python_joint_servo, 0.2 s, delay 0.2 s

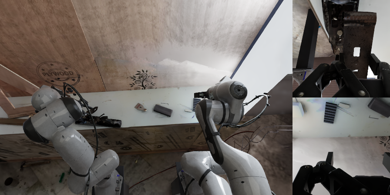R joints -4 -63 -7 -160 -2 126 -8, 351 -331 390, 49 2 -87, 2 100 3, 89. L joints 33 21 0 -118 -32 102 149, 442 408 118, -12 -70 -70, 99 -17 0, 50. Camera -154 20 1229, 52 -2 -85, -6 -100 -2
right.servo_j([-0.066, -1.097, -0.129, -2.796, -0.030, 2.206, -0.134])
right.gripper.move(0.089)
left.servo_j([0.568, 0.369, 0.003, -2.060, -0.563, 1.788, 2.604])
left.gripper.move(0.050)

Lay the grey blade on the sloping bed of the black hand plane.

left.servo_j([0.580, 0.340, 0.016, -2.119, -0.547, 1.808, 2.635])
left.gripper.move(0.009)
